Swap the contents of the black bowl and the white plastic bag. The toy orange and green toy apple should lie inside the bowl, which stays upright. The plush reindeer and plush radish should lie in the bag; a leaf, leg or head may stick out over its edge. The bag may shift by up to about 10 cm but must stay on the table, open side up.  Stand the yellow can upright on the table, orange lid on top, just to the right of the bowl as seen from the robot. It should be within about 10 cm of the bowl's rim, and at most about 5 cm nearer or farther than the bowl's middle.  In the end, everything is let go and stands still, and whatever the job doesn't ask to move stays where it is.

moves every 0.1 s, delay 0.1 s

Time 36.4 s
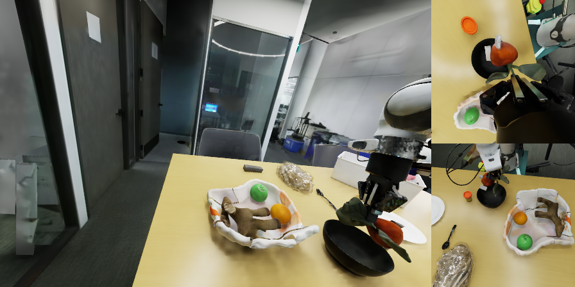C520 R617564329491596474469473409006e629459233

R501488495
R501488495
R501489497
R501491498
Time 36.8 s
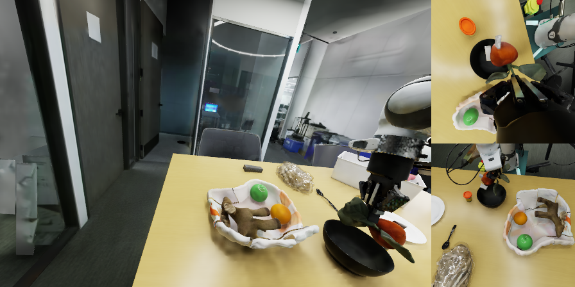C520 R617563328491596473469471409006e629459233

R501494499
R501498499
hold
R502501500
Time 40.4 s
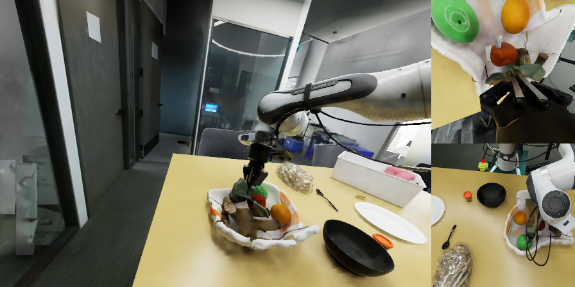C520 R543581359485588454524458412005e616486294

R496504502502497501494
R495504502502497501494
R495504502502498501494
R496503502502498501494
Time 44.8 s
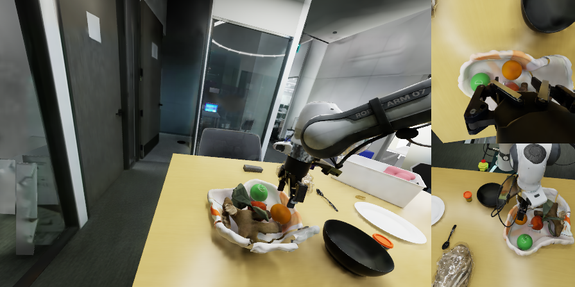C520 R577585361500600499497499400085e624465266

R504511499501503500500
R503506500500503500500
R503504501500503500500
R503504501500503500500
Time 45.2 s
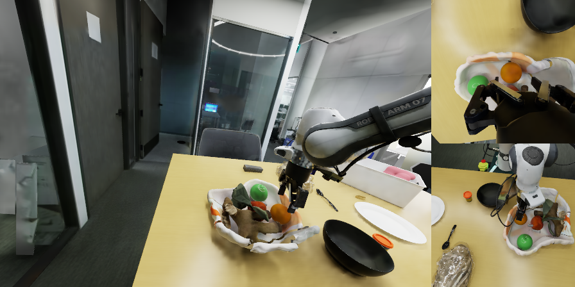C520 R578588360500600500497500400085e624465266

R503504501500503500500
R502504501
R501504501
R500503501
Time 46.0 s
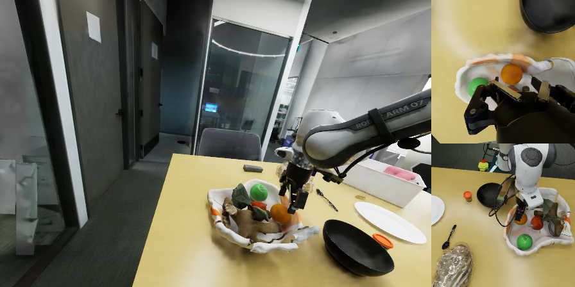C520 R579589360500600500494500400085e624465267

hold
R499512501
R498524502
R499533502
R499537501
R500533501
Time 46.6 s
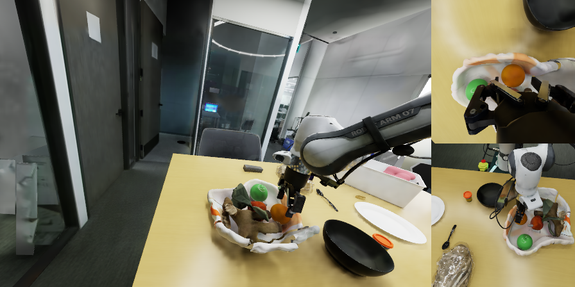C520 R579594361500600500494500400085e624467269

R500528501
R501517501
R502508501
R503502502501500500460
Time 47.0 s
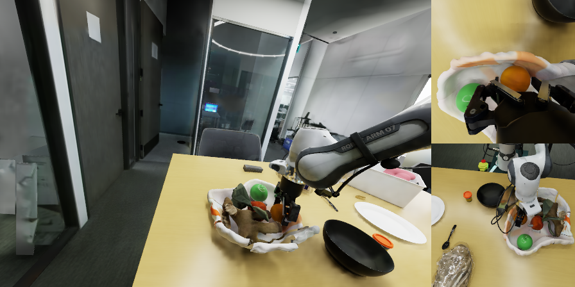C520 R578603360500600499494499400085e623469274

R503499502501500500460
R504499501500500499460
R504499500500500499460
R504500499500500499460
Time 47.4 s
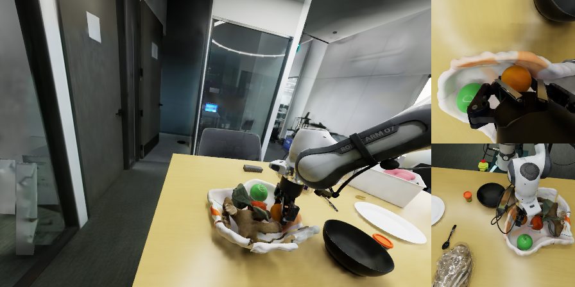C520 R578603361499600500494500400070e623470275

R503500499500500499460
R502500499500500499460
R501500498
R500500498
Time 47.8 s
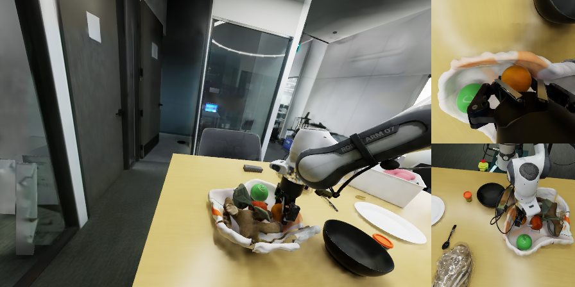C520 R579603361500600500494500400070e623470275

R500500498
R500500498
R500490498
R500479498
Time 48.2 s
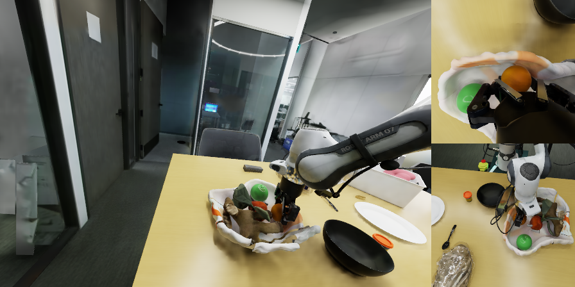C520 R579603361500600500494500400070e623469274

R500466498
R499455498
R497442498
R495434498
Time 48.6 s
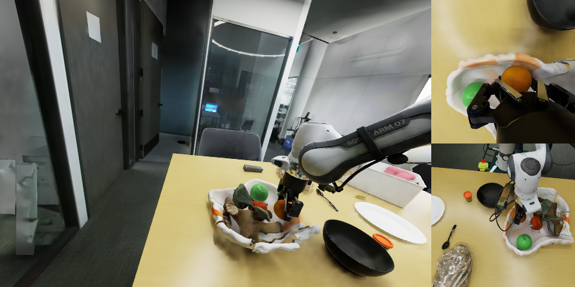C520 R580596361502600501494501400070e624467270

R493436499499500503490
R491442498498499503490
R491461498498498503490
R491478498498497503490
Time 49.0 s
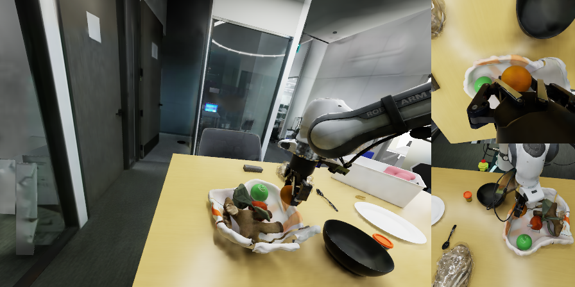C520 R581579361503600502492502400070e625464262

R490491499498497503490
R490496499497497503490
R490497499497498504490
R490497500497498504490
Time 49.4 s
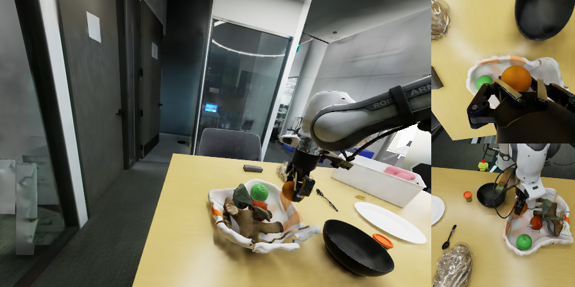C520 R581576361503600502492502400070e625463260

R491496501498498503490
R494497502
R496499503
R499501503
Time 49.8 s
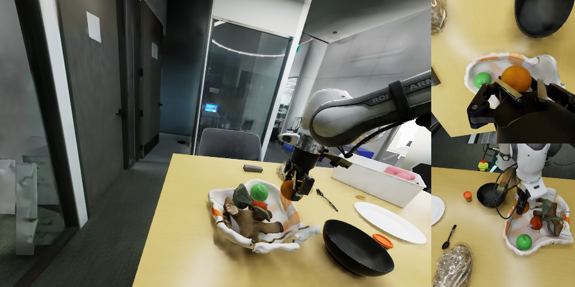C520 R579575360500600500494500400070e625463260

R501502502
R502502502
hold
hold
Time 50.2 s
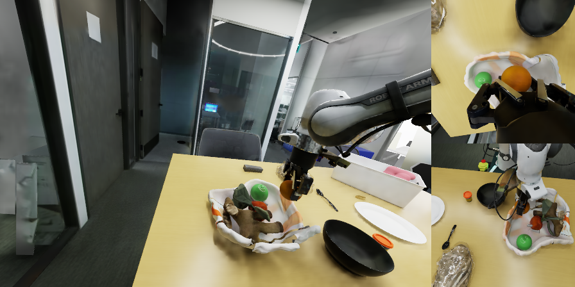C520 R579576361500600500494500400070e625463261

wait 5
R512500492500507500490
R523501485500514500490
R541502473500525500490
R556503462501534499490
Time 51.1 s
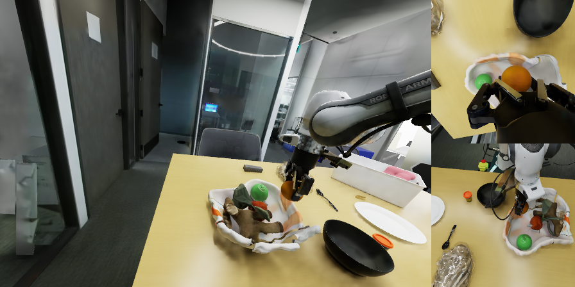C520 R581576360499600498488498401070e626463260

R566502453502540499490
R570502449503543499490
R571502446504545499490
R571502446504545499490
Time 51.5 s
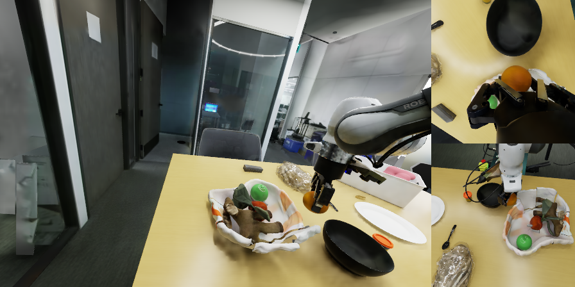C520 R599578350500600496453496412070e629460249

R569505447504544499490
R568507448504543499490
R559516454505540499490
R551523459505537499490
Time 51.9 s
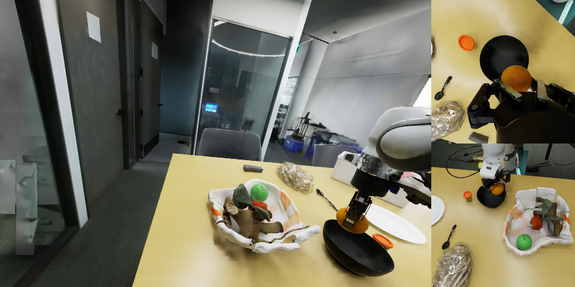C520 R620579337500600496421498439070e631459235

R533535470504526500490
R519544480504516500490
R508544489503509500490
R503542494502505500490
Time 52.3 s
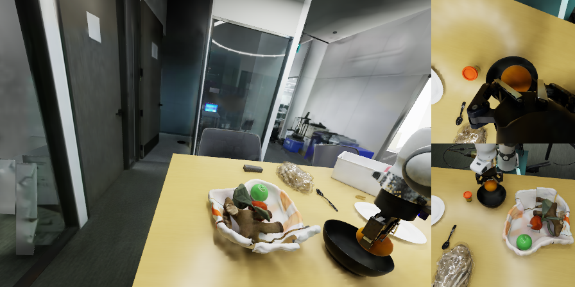C520 R630588329500600498409499460070e631459230

R501536497502504500490
R501531499501503500490
R502526500501503500490
R502523500501503499490
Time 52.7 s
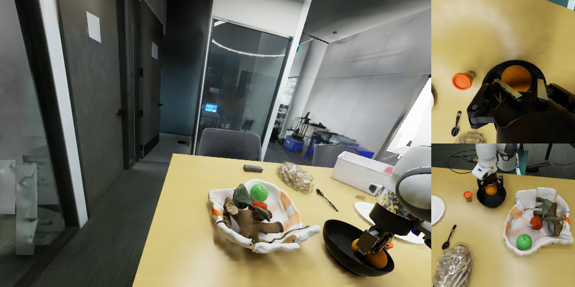C520 R630598328500600498408499461070e631459237

R503517500502503499490
R503511499502502499490
R503506498
R503503498
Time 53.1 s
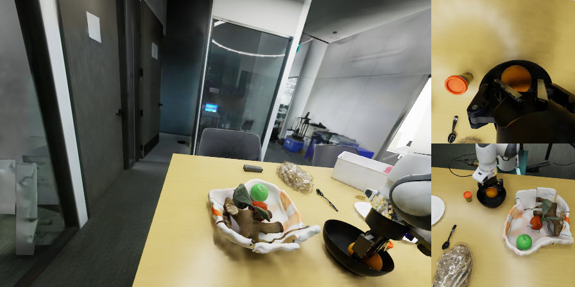C520 R630602328499600498408498462070e632459242

R503502498
R503502498
R503502497
R503501497
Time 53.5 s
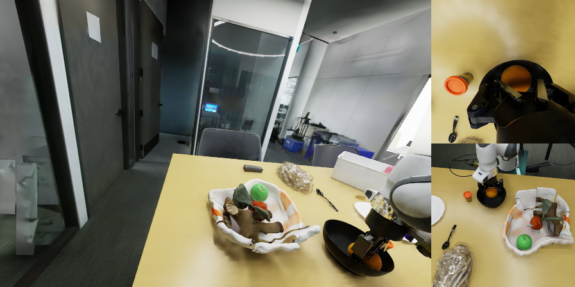C520 R630603328499600499407499463070e632459242

R503500498
R502499499
R502499499
hold
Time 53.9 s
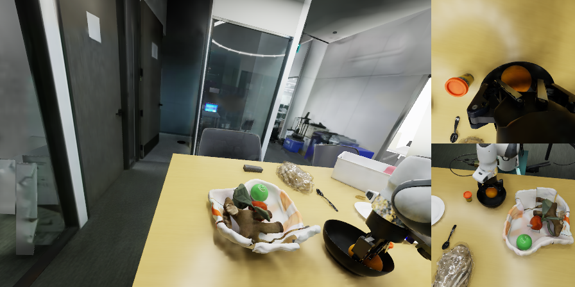C520 R631603328500600500407500463070e632459242

hold
hold
hold
hold
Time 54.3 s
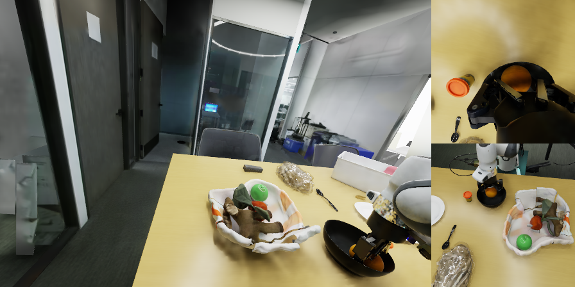C520 R631603328500600500407500463070e632459242

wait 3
R498499500500500500515
R498499500500500500515
R498499500500500500515
R499500500500500500509
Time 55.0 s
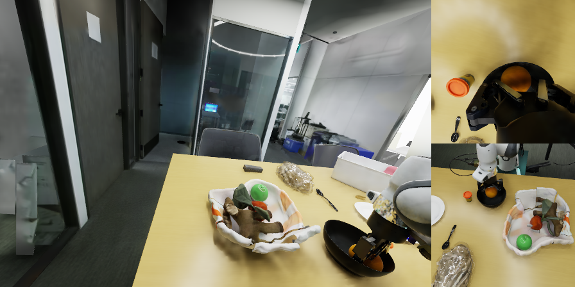C520 R631603328500600500407500463080e632459241

hold
hold
hold
hold
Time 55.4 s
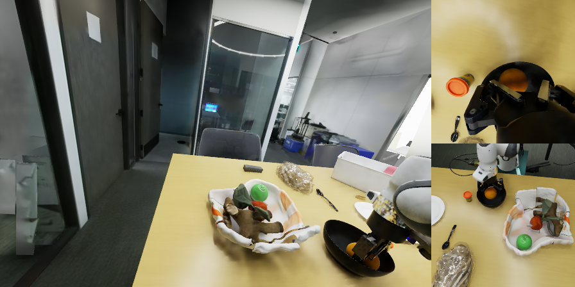C520 R631603328500600500407500463085e632459241

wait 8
R500486500
R500471500
R498449502501500500500
R496431505503500499500
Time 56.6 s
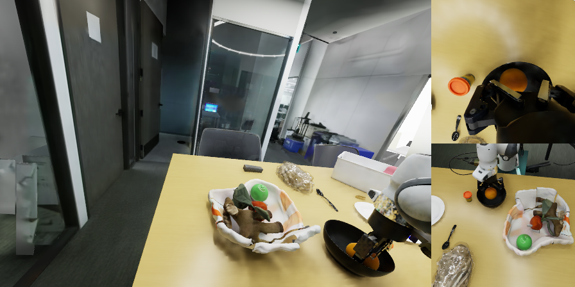C520 R631600327501600500407500463085e632459238

R475433523505500499500
R456442539506501499500
R438463553505501499500
R427481562504501499500
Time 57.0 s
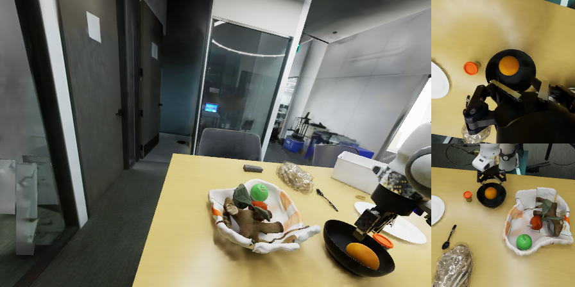C520 R627584332502600505407504464085e631459226

R424494568502500499500
R424502573501500499500
R423505578502500499500
R422506581502501500500
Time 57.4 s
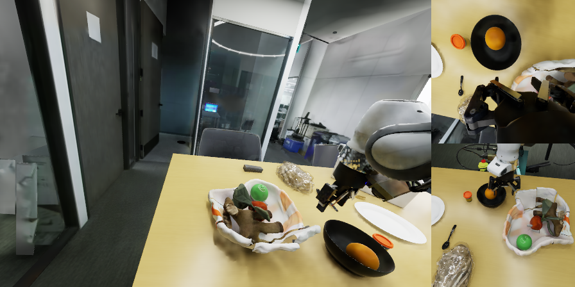C520 R604575350505599513407510465085e628459238

R421506581502501501500
R420506580502501501500
R428514574501501500500
R435522568501501500500
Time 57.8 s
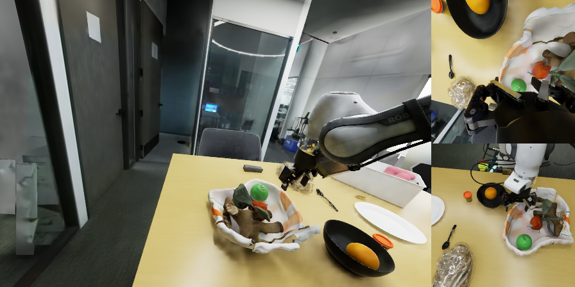C520 R583574370507598519407513466085e626463259

R452535556
R466543545
R481542532
R490537524
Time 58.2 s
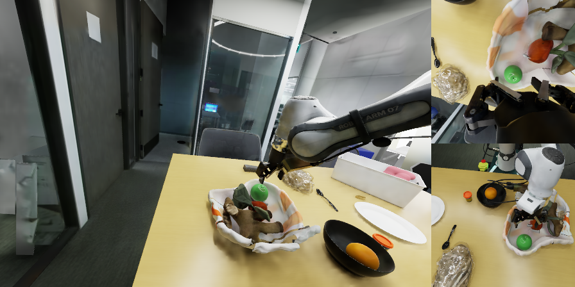C520 R569581384507597521407514466085e622470276

R492524517
R492514512
R492508509
R492505507
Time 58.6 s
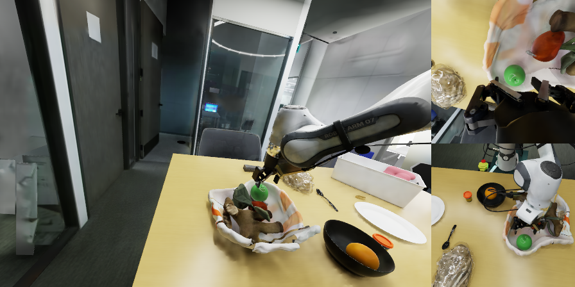C520 R569588387508598520407514467085e621474282

R493506507
R493506506
R494507506
R496506505
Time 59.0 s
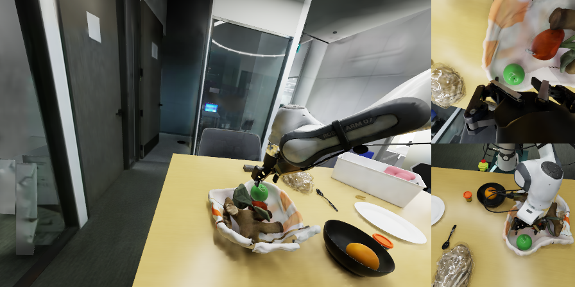C520 R568588388507598520407514467085e621475283

R497504503
R499501502
hold
R500498499
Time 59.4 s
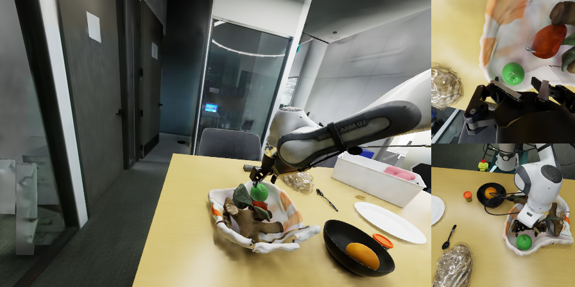C520 R567590389507598519407513467085e620476285

R501498499
R501499498
R501499498
R501499498
R501499498
R501499498
R501499498
R501511501500496500500
R500524503500492500500
R500533505500492500500
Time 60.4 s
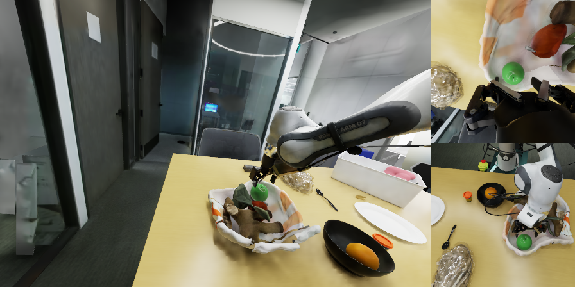C520 R567590389506598520407513465085e620477285

R501540506500494500500
R500538506499496500500
R500533506
R499521506
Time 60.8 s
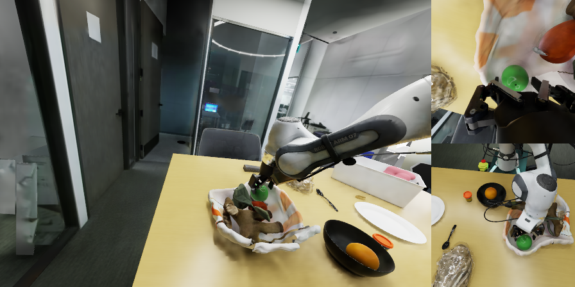C520 R568599390506598520409513461085e620480289

R498511506
R497505506501499500460
R497502506501499500460
R497502505501499500460
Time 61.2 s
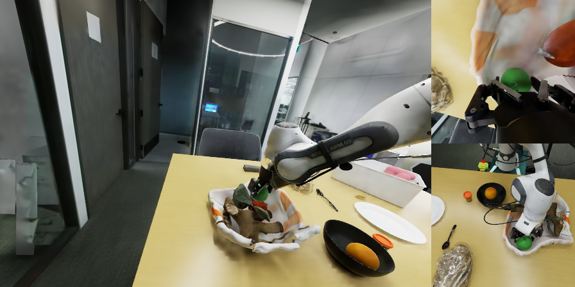C520 R568603390506598519409513460079e620482290

R498503505500499500460
R498503504500500500460
R499503504500500500460
R499503503
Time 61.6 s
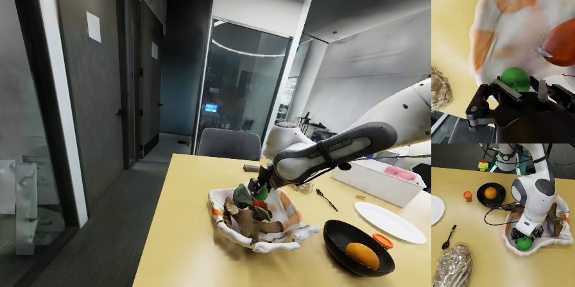C520 R567603391506598520409513460077e619482291

R500502501
R500502500
R501502499
R501492499
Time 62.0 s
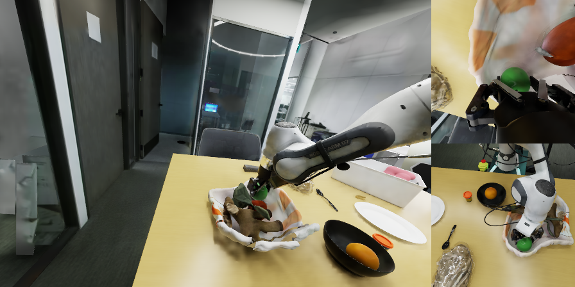C520 R567603392505598520409513460077e619482291

R501481499
R501468498
R501456497
R501441494
R500430490
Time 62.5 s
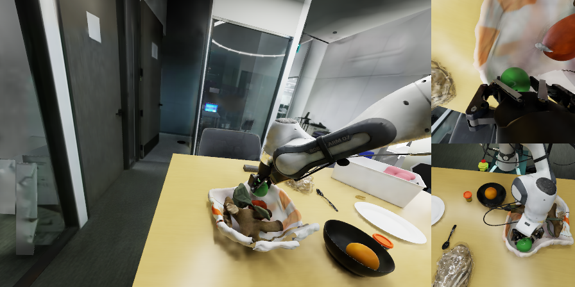C520 R567598394506598521409514460077e619481290

R500432488
R500438487
R501458487
R501476487
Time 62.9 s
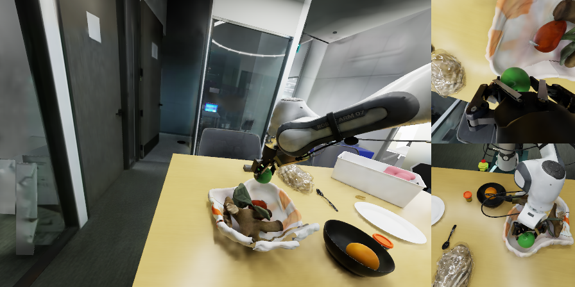C520 R567580395506597522409515460077e620476284

R501489488497500501490
R501494488497500502490
R500494488497500502490
R500494489497500502490
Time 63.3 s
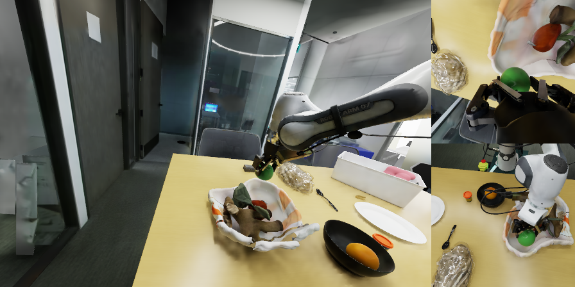C520 R567578394506597522409515460077e620475283

R501494490
R502494492
R503495494
R503498495
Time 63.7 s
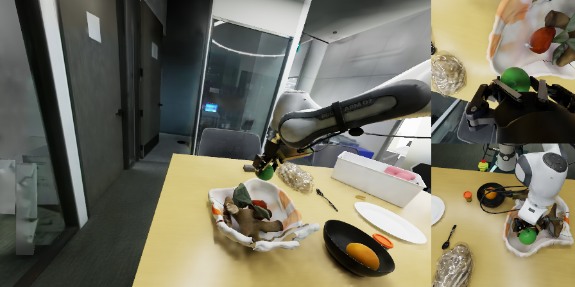C520 R567576393505598520409513460077e621474282

R502500497
R501501498
hold
hold
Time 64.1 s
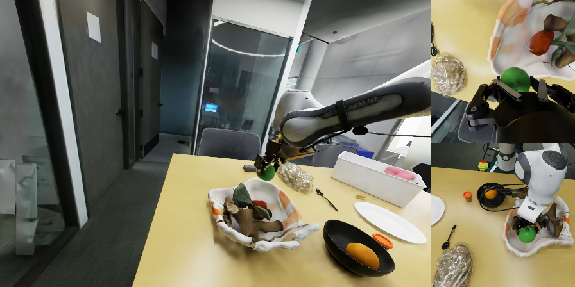C520 R567576391505598519409513460077e621473281

R499500502
R499500502
R499500502
R499500502
R499500502
R499500502
R499500502
R509500493
R520500484499499500490
R539501467496498501490
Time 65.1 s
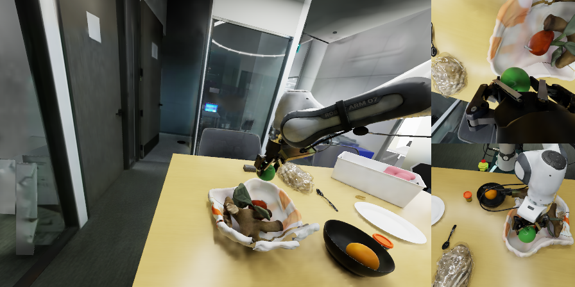C520 R568576391505598519409512460077e622473280

R553500454495497501490
R566498442494496501490
R572497433494496500490
R575497428494496500490
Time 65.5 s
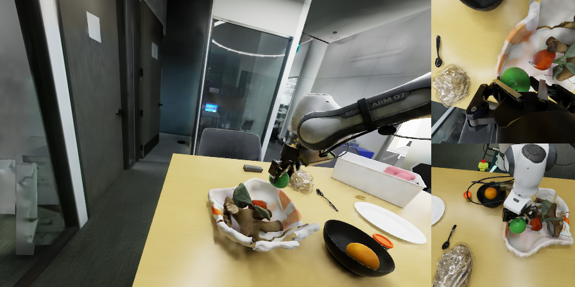C520 R582577381502599513410508457077e626468271

R575497426495496500490
R575497427495496501490
R575498428495496501490
R568506434495496501490
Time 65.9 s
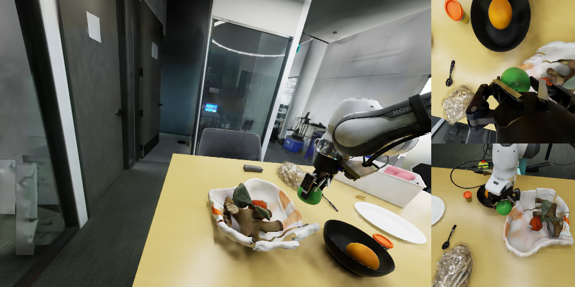C520 R604577361501600505412503453077e629461254

R561513439495496501490
R541528455496497500490
R525539471
R510542486
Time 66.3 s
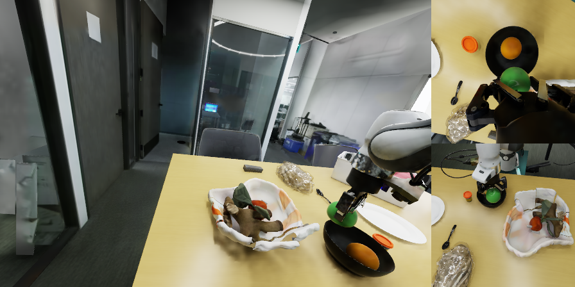C520 R621582346500600500413500451077e631459242

R504541495
R502535501
R502529504
R502525505
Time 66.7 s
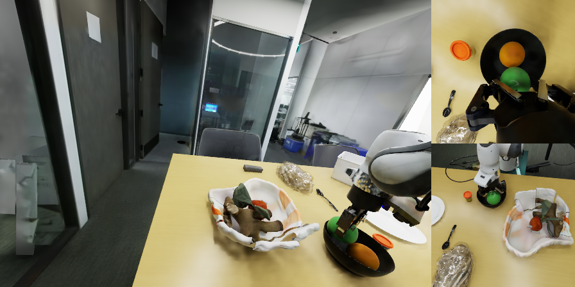C520 R622594342500600500413499450077e631459246

R503522505
R504516505
R504510505
R504506505
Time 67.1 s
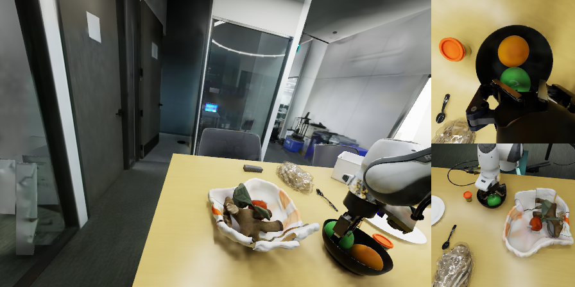C520 R622599342499600499413499450077e631460250

R504505505
R504505505
R504505505
R504504504
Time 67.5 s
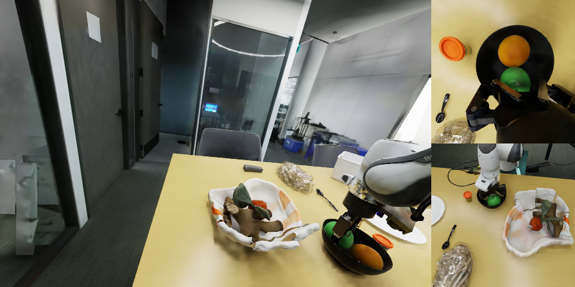C520 R622599342499600500414499450077e631460251

R503503504
R501501503
R500500503
hold
